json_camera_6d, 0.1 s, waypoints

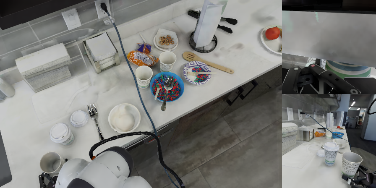R -378 299 989, -21 -90 37, -98 19 -9, 88. Camera 1052, 0 -45 -89
{"arm": {"position": [-0.378, 0.299, 0.989], "rotation": [-0.012, 0.385, 0.923, -0.978, 0.189, -0.091], "gripper": 0.088}}

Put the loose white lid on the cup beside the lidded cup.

{"arm": {"position": [-0.369, 0.322, 0.956], "rotation": [-0.004, 0.382, 0.924, -0.978, 0.193, -0.084], "gripper": 0.088}}
